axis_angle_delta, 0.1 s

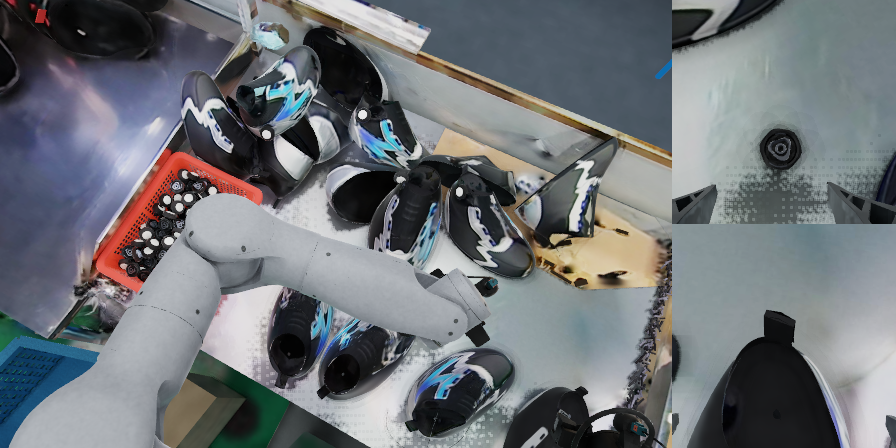R 311 -370 127, 47 3 -88, 15 -99 4, 82. L 400 -114 99, 33 -19 -93, -51 -86 -1, 44. Camera 152 15 992, 31 16 -94, 45 -89 0

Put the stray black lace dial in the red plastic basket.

right position: 0.0 0.0 0.0; gripper: 8.3
left position: -0.1 -0.1 -1.8; rotation: -0.57 0.47 -0.67 0.1; gripper: 4.4
